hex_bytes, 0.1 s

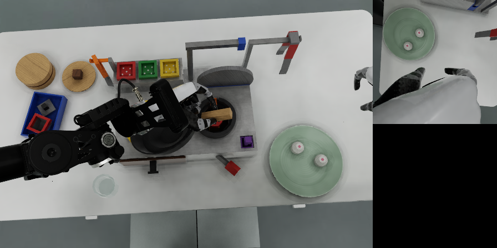R 330 652 259, -18 98 4, -21 -8 98, 33, tips -1 122 194, 1 174 211, -15 120 159, -37 126 154, -58 132 150. L 39 660 228, 87 46 -20, 13 19 97, 18, tips 6 108 200, 7 162 213, 18 115 159, 40 119 155, 62 123 151. Camera 866, -3 95 30, 100 3 0

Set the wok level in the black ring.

7F87F780E8077F97FE9628008008008008008008008008008008008008008008007ED81F8F380E90F922FFF800800800800800800800800800800800800800800800
